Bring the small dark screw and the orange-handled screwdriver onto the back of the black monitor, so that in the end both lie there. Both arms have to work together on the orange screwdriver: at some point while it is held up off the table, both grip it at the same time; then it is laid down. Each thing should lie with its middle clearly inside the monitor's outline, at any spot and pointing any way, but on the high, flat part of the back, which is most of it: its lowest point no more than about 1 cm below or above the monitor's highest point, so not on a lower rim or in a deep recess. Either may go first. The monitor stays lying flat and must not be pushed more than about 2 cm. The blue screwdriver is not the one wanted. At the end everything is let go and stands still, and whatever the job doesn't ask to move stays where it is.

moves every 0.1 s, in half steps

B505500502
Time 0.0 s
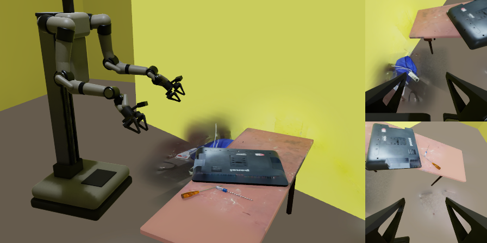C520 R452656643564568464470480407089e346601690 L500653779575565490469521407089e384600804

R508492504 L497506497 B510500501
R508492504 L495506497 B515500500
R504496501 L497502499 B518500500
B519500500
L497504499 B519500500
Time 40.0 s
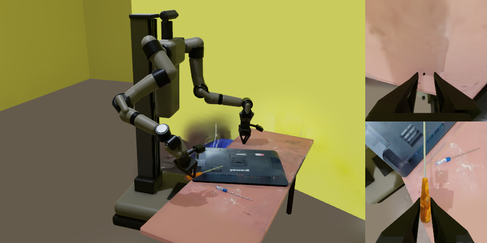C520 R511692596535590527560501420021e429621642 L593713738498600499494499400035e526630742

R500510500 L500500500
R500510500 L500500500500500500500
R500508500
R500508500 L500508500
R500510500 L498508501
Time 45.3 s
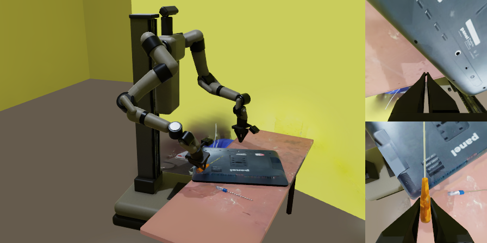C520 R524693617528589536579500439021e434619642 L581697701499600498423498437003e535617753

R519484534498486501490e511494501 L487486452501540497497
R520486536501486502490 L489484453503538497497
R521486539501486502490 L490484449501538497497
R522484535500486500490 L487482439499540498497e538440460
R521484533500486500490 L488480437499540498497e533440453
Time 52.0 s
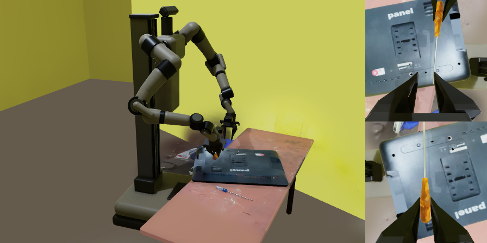C520 R543692649516589542594500465021e447623639 L561685682487588454404500528035e546591773

R500490500 L487498513494508502500
R500490500 L489502512496506501500
R500490500 L488502508492508502500
R500490500 L485504511490508503500
R500492500 L492504515496504501500
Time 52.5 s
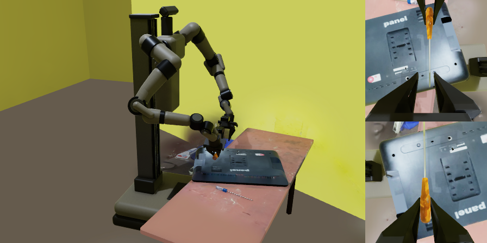C520 R543692649516589542594500465021e447623639 L557686683482584448406501534035e545592776

R500492500 L499500511
R500490500 L501492504
R500488500 L501492502
R500490500 L501492502
R500492500 L501492502
R500492500 L501492502
R500490500 L501492502
R500490500 L501492502
R500490500 L500492500
R500490500 L500492500
R500490500 L500490500
R500490500 L500490500
R500492500 L500490500
R500492500 L500490500
R500490500 L500490500
R500490500 L500490500
R500490500 L500490500
R500490500 L500490500
R500492500 L498490501
R500492500 L500490500
R500490500 L501492502
R500490500 L500492500
R500490500 L499490498
R500490500 L500490500
R500490500 L500490500
R500492500 L497498497
R499492498 L494506494
R500490500 L490510489
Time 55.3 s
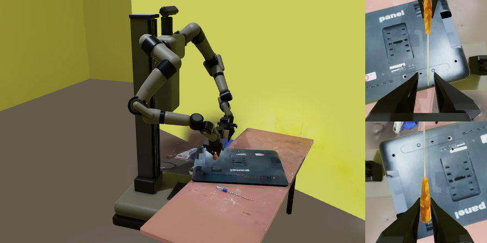C520 R543692649516589542594500465021e447623639 L557688685482584449406501534035e544592776

R500490500 L488508483
R500490500 L492504482
R500490500 L494502487
R500492500 L496496489
R500492500 L496496487
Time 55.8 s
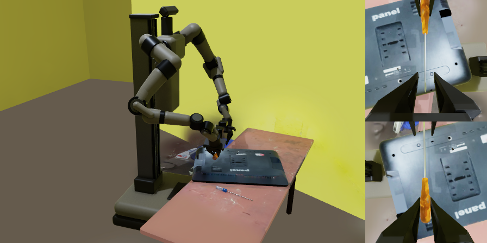C520 R543692649516589542594500465021e447623639 L555692683482584450406500535035e544595774

R500490500 L496500487
R500490500 L494502487
R500490500 L496496489498500501493
R500490500 L499490490498502501493
R500490500 L501488491
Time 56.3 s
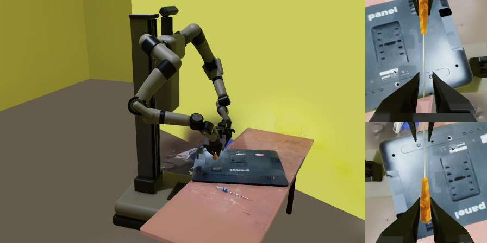C520 R543692649516589542594500465021e447623639 L554694682481584450406500535028e543597773

R500492500 L502488493
R500492500 L502488493
R500490500 L502486493
R500490500 L503488495499500498472
R500492500 L501488497499500498472
R500490500 L501488497500500500486
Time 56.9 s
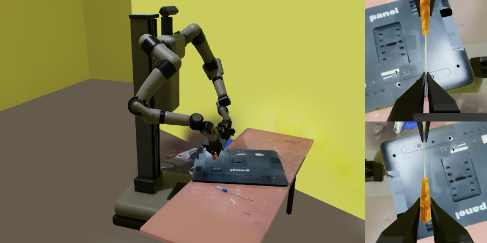C520 R542692650515589542594501465021e447623639 L554694681482584449406501535004e543597772

R501490497 L497492499
R501490497 L496492499
R500490500 L495490497
R500490500 L497490499
R501490502 L498490501
R501490502 L497490499
R500490500 L500490500
R502490499 L500490500
R500490500 L500490500
R500490500 L500492500
R500490500 L500492500
R500490500 L500490500
R500492500 L500490500
R501490502 L500492500
R500490500 L500492500
R500490500 L500490500
R500490500 L500490500
R500490500 L500490500
R500492500 L500492500
R500492500 L500490500
R500492500 L500490500
R500490500 L500490500
R500490500 L501492502
R500490500 L501492502
R500490500 L500490500
R500490500 L500490500
R500490500 L501492502
R500490500 L501492502
R500502500 L503500501
R500512500 L502510499
R502514499 L499516498
R502516499 L497518499
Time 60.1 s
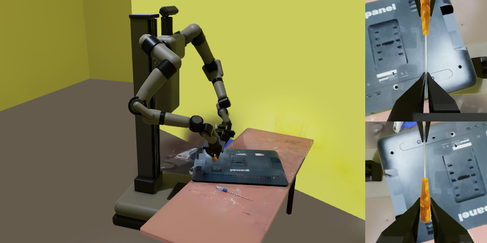C520 R542695649515589542594501465021e447623639 L554697681481584450406500535004e543599771

R504504501 L500506500499500498522
R506494500 L502496499499500498522
R504492499 L504492499499500498518
R504492499 L504492499
R504490499 L504490499
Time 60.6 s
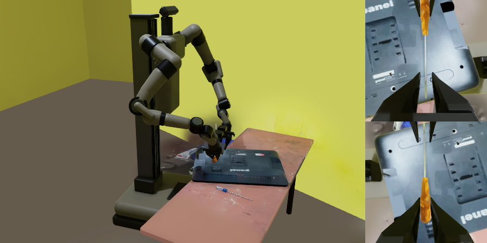C520 R542697649515589542594501465021e448623639 L554699681481584450406500535025e542600770

R504490499 L504490499
R502492499 L502490499
R502494499 L506474511498498501505
R500496500 L511458520500498500505
R500500500 L516442535500498500511
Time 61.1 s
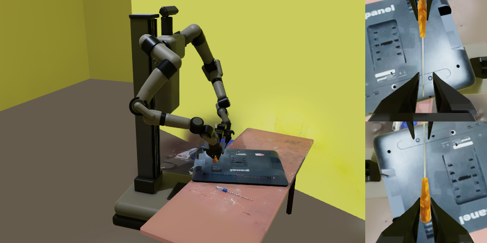C520 R543697649516589542594500465021e448623640 L554695682481583448406500535031e542598773

R500502500 L519436540502500499509
L515450539502500499506
R500496500 L507462535504498501515
R499496498 L501464529503500503514
R499496498 L500464525503500501508
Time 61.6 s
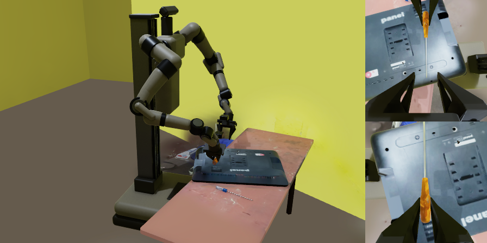C520 R543699649516589542594500465021e449624640 L557685688482584448406502535050e544589780

R500496500 L504470524
R500494500 L500476519
R500494500 L499480517501500504509
R500494500 L499478515501500504509
R498494501 L499478517503498503506
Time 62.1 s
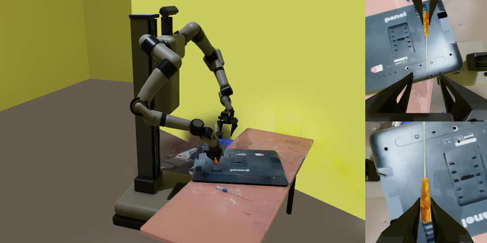C520 R543699649516589542594500465021e449624640 L559681691482584449406502535059e544585782

R498496501 L498478513
R498496501 L497480511
R498496501 L495486512
R498496501 L495490510
R498496501 L494494508
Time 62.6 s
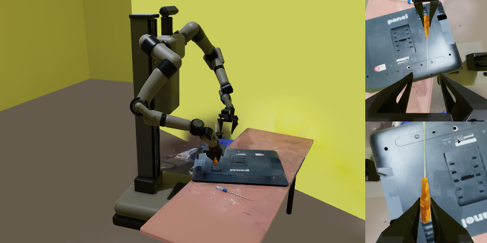C520 R543699649516589542594500465021e449624640 L559679692482584448406502535059e544584783

R498496501 L494494506
R498496501 L494492506
R498496501 L496492508
R498496501 L499492504
R498496501 L498492501
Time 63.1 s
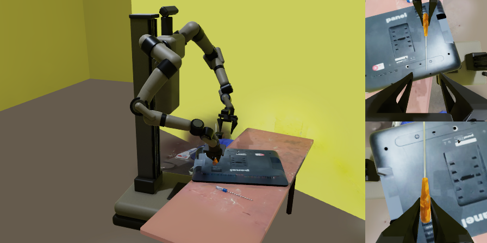C520 R543699649516589542594500465021e449624640 L559679693482584449406501535059e544583784

R498496501 L498492501
R498496501 L498490501
R498496501 L500490500
R498496501 L500490500
R498496501 L500490500
R498496501 L500490500
R498496501 L500490500
R498496501 L500492500
R498496501 L500492500
R498496501 L500492500
R498496501 L500492500
R498496501 L500492500
R498496501 L500492500
R498496501 L500492500
R498496501 L500492500
R498496501 L500490500
R498496501 L500490500
R498496501501500502524 L500492500
R498496501501500502524 L500492500
R498496501501500502521 L500490500
R498492501 L500490500
R498492501 L500492500
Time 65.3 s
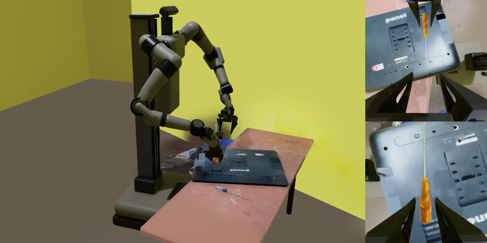C520 R543700649515589542594501465043e450624640 L558679693481584449406500535059e544583784

R497492499 L500492500
R497492499 L500490500
R494468489 L500490500
R491446478 L500492500
R486414463500500500509 L500492500
R476404453501500502509 L500492500
R474418466501500502513 L500490500
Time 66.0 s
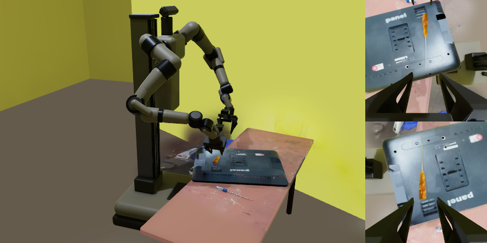C520 R542684641517589542594498465052e445620636 L558679693481584449406500535059e544583784

R476436478501500504509 L500490500
R480466492501500504505e484470478 L500492500
R486484502e492474482 L500492500
R492494501 L500490500
R495492504 L500490500
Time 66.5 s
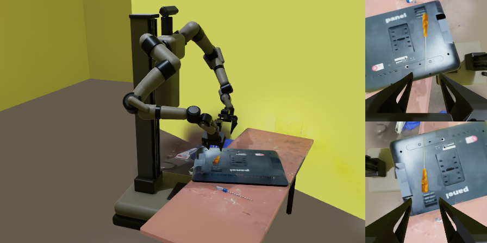C520 R540679639516590542594500465059e443617633 L558679693481584449406500535059e544583784

R497492503 L500492500
R496492501 L500492500
R497492503 L500490500
R499492503 L499490498
R500490500 L500492500
R500490500 L500492500
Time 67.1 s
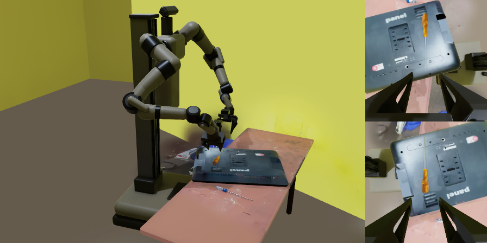C520 R539679639515589542594500465059e442617633 L558679693481584449406500535059e544583784

R500490500 L500490500
R500490500 L500490500
R500492500 L500490500
R500492500 L500492500
R499492498 L500492500
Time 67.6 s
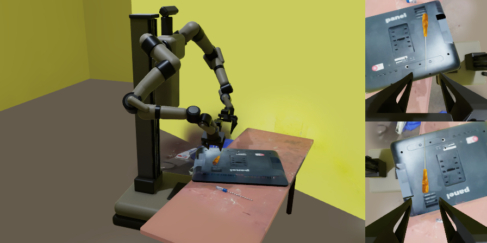C520 R539679639515589542594500465059e442617633 L558679693481584449406500535059e544583784

R499492498 L500490500
R500492500 L500490500
R501492502 L500492500
R500490500 L500492500
R499490498 L500490500
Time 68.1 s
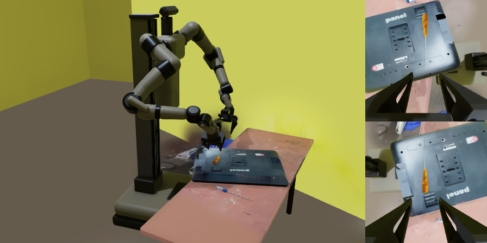C520 R539679639516589542594500465059e442617633 L558679693481584449406500535059e544583784

R500492500 L500490500
R498492501 L500492500
R500490500 L500492500
R500490500 L500492500
R500492500 L500490500
R500490500 L500490500
R500490500 L500490500
R500490500 L500492500
R500492500 L500492500
R500492500 L500490500
R500490500 L500490500
R500490500 L500492500
R500492500 L500492500
R500492500 L500490500
R500490500 L500490500
done
